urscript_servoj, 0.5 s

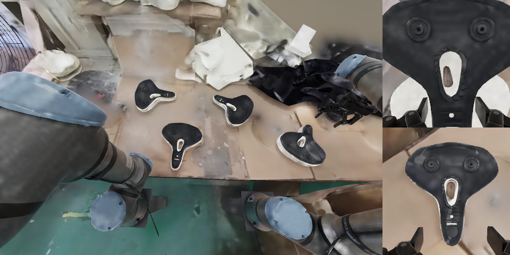R joints -118 -109 -92 -86 93 -172, 406 -650 160, -23 18 -96, 60 80 1, 87. L joints -18 -85 -130 -41 73 56, 340 655 147, 35 12 -93, 24 -97 -3, 68. Camera 51 21 759, 46 1 -89, 3 -100 0
servoj([-2.0514, -1.8949, -1.6023, -1.5077, 1.6240, -2.9970]) # right
rq_move(1) # right
servoj([-0.3194, -1.4896, -2.2758, -0.7164, 1.2750, 0.9770]) # left
rq_move(57) # left

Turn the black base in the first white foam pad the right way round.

servoj([-0.4469, -1.5547, -2.0305, -0.9867, 1.4267, 1.6835]) # left
rq_move(174) # left
